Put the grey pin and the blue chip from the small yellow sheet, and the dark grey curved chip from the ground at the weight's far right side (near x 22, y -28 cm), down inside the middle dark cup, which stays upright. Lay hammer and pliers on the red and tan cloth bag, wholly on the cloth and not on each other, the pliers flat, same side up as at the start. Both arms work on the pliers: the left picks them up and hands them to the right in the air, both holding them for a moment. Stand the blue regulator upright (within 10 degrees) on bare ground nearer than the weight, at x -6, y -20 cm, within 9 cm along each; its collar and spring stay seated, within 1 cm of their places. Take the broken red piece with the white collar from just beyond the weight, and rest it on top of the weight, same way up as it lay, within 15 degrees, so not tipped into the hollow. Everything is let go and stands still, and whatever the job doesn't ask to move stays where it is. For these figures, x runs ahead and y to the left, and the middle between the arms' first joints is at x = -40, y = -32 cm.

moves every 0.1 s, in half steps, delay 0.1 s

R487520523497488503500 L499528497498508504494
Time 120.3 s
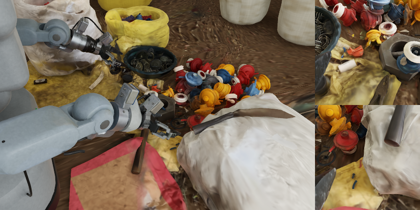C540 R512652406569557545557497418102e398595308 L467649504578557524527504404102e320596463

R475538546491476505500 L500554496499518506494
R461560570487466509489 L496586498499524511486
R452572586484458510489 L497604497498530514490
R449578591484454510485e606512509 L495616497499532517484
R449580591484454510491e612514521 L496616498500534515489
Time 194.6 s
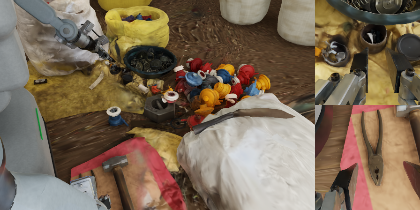C540 R452676351477572565594499534054e450536277 L443679553555575536554501416020e337560524

hold
hold
hold
hold
hold
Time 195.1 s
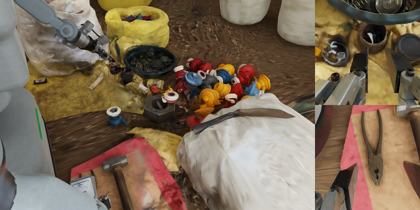C540 R452676351477572565594499534054e450536277 L443679553555575536554501416020e337560524

done
